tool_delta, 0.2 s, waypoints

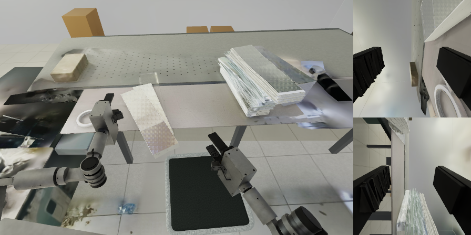R 117 486 344, -42 0 91, -1 -100 0, 60. L -272 459 525, -8 10 99, 1 100 -9, 71. Base. Head 8 46. Camera 550, -1 72 70, 100 2 0

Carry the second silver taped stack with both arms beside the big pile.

R507498503501502499499 L505503491501502501501 B500500500 E500499
